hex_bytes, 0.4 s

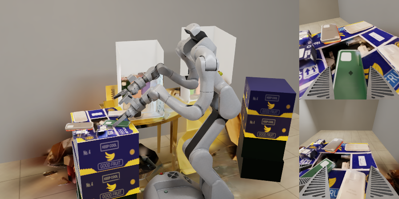R -234 698 1893, -78 53 -33, -39 1 92, 119. L -225 796 1732, -74 66 14, 19 0 98, 107. Base. Camera 815, 0 34 94, 100 0 0

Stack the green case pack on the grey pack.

8008008008008008000268117EB82381180F7F664B800800800
